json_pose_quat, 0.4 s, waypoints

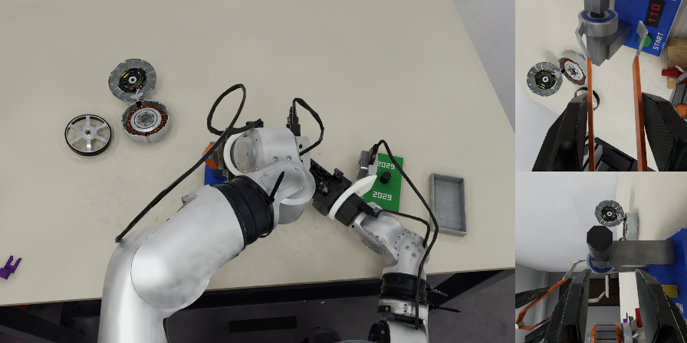R 383 -120 94, 86 51 -4, -3 -2 -100, 37. L 379 -7 178, 53 19 -82, -84 17 -51, 38. Camera 60 31 687, 48 -12 -87, -25 -97 0
{"right": {"position": [0.383, -0.120, 0.094], "rotation": [0.604, -0.626, 0.354, -0.344], "gripper": 0.037}, "left": {"position": [0.379, -0.007, 0.178], "rotation": [0.274, -0.634, 0.715, -0.112], "gripper": 0.038}}

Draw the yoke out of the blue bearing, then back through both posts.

{"right": {"position": [0.391, -0.124, 0.103], "rotation": [0.606, -0.609, 0.364, -0.360], "gripper": 0.038}, "left": {"position": [0.384, -0.012, 0.186], "rotation": [0.288, -0.621, 0.718, -0.123], "gripper": 0.035}}
